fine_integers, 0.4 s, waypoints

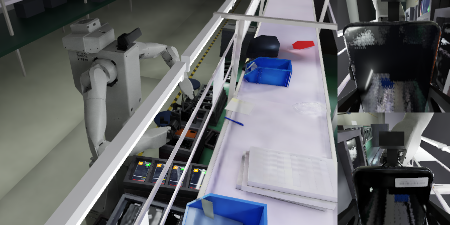R 403 99 473, -1 100 -1, 0 1 100, 78. L 429 111 472, 1 -100 0, -2 0 -100, 78. Camera 921 -1433 1603, -30 77 -56, 93 36 0
40268,9926,47275,109,-22175,-22056,7819,42948,11133,47197,317,-22182,22168,7766

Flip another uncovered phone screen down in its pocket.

40313,9899,47314,118,-22179,-22060,9000,42843,11107,47072,321,-22203,22166,6436
